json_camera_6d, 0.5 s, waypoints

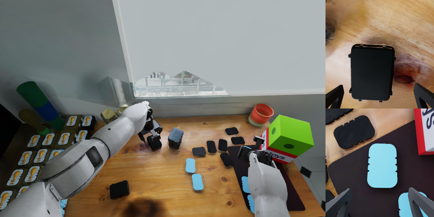R 466 253 873, 24 17 95, 90 32 -29, 72. L -65 170 936, 12 77 62, -88 38 -30, 88. Base. Camera 901, -1 -65 -76
{"right": {"position": [0.466, 0.253, 0.873], "rotation": [0.357, -0.931, 0.077, 0.902, 0.322, -0.289], "gripper": 0.072}, "left": {"position": [-0.065, 0.170, 0.936], "rotation": [0.469, 0.511, -0.720, -0.876, 0.376, -0.303], "gripper": 0.088}, "base": [0.000, 0.000, 0.000]}

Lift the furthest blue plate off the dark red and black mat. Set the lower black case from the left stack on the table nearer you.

{"right": {"position": [0.469, 0.254, 0.876], "rotation": [0.389, -0.917, 0.093, 0.891, 0.348, -0.292], "gripper": 0.073}, "left": {"position": [-0.057, 0.162, 0.941], "rotation": [0.429, 0.528, -0.733, -0.897, 0.345, -0.276], "gripper": 0.090}, "base": [0.000, 0.000, 0.000]}
